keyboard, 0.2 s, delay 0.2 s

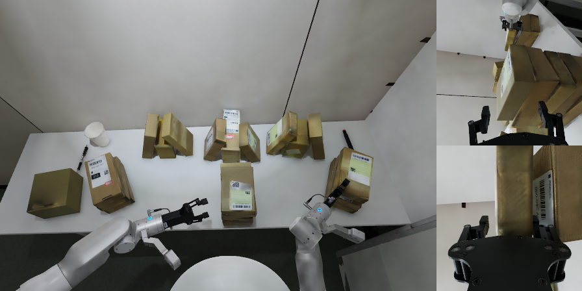R 416 883 322, 70 25 67, -17 97 -18, 54. L -83 804 225, 93 14 34, -3 95 -30, 70. Camera 1030, -4 87 50, 100 4 0

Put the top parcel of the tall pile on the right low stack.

R> a15 f2 s12 z8 L> a12 f6 w4 i7 q3
